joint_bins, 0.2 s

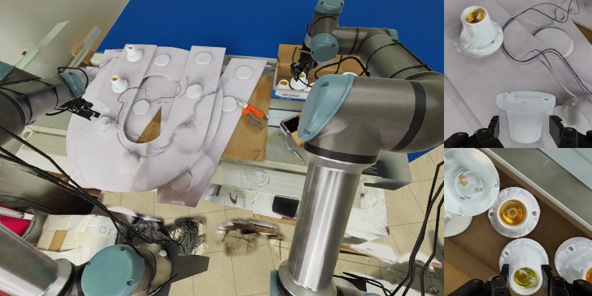R joints 88 -41 61 -114 -87 -36, 814 -169 48, 7 4 -100, -56 83 0, 43. L joints 124 -61 97 -132 -111 -108, 523 674 74, 29 -24 -93, -64 -77 0, 65. Camera 78 -7 752, 44 15 -89, 17 -98 -8

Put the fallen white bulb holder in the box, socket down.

127 129 127 128 128 127 7 128 128 128 127 128 128 72
